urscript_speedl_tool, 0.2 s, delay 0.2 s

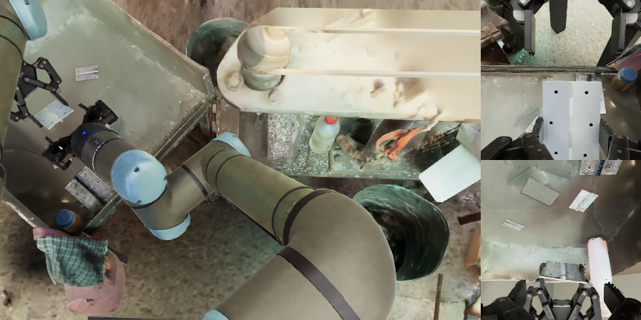R -360 769 373, -67 50 55, -63 0 -77, 88. L -417 813 421, 39 86 -32, -63 -1 -77, 63. Camera 990, -1 93 36, 100 1 0

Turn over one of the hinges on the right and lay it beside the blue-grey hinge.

speedl(in_tool([0.001, -0.002, 0.024, 0.00, 0.00, 0.00]), a=5) # right
rq_move(0) # right
speedl(in_tool([0.003, 0.004, -0.007, 0.00, -0.01, 0.00]), a=5) # left
rq_move(125) # left
